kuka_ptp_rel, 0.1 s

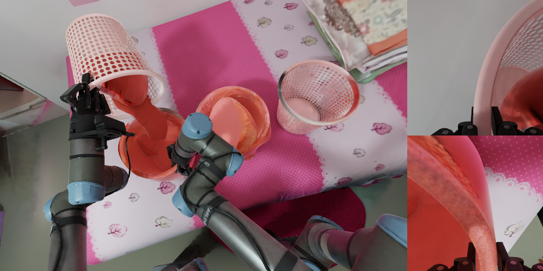R joints -51 -97 -104 -57 116 106, 449 94 252, -13 44 -89, -90 -42 -8, 25. L joints -72 -94 -108 28 67 75, 671 215 583, 99 -12 9, 7 -22 -97, 16. Camera 286 -77 988, 34 5 -94, -21 -97 -12

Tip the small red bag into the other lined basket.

R: GRIP(25.4)
L: PTP_REL {A1 0.07, A2 -0.10, A3 -0.91, A4 2.45, A5 -0.11, A6 -0.20}
L: GRIP(0.4)
